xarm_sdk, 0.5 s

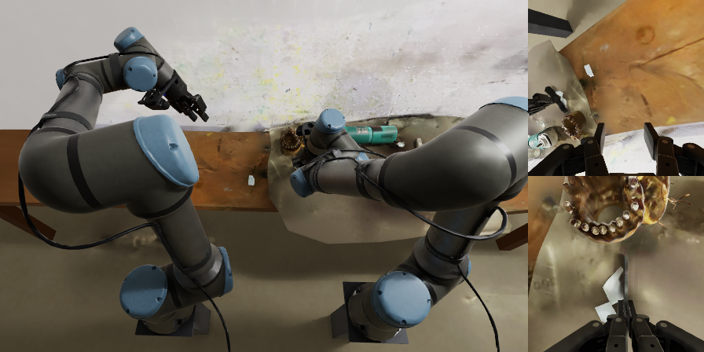R 476 -117 20, 14 13 -98, 27 -96 -8, 5. L 550 247 204, -6 -42 -90, 38 83 -41, 51. Camera -134 1 953, 52 3 -85, 3 -100 -1
right.set_servo_cartesian([475.7, -117.4, 20.4, -175.2, -9.9, 15.1])
right.set_gripper_position(51)
left.set_servo_cartesian([549.9, 247.2, 204.0, -155.5, 6.5, 158.5])
left.set_gripper_position(492)

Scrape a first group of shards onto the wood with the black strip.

right.set_servo_cartesian([466.5, -83.3, 20.8, -175.1, -10.0, 11.5])
right.set_gripper_position(193)
left.set_servo_cartesian([549.9, 247.2, 204.0, -155.6, 6.6, 158.4])
left.set_gripper_position(489)
